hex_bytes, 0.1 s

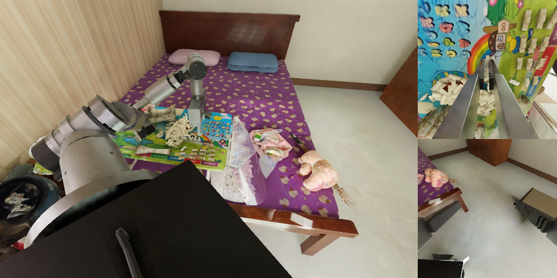R 489 488 -174, 63 59 50, 63 -1 -78, 92. L -40 535 601, 2 100 -3, -11 -2 -99, 6. Base. Head 52 44. Camera 580, 0 69 72, 100 0 0

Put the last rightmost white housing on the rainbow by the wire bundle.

80080080080080080000075E9338077D8811817FFF8018007FD800800
